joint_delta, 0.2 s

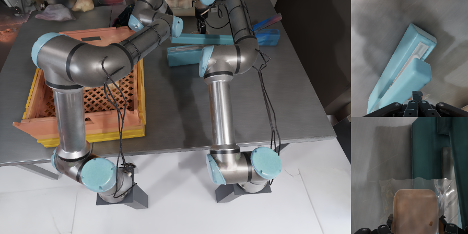R joints 90 -24 17 -72 -91 -94, 822 -176 102, -20 -1 -98, -98 -7 20, 66. L joints 60 -59 76 -134 -103 23, 733 -25 229, 28 -41 -87, 83 56 -1, 0. Camera -189 21 942, 48 -1 -88, -6 -100 -2

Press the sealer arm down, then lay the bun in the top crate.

R500499501499500500499 L500501506494500500501
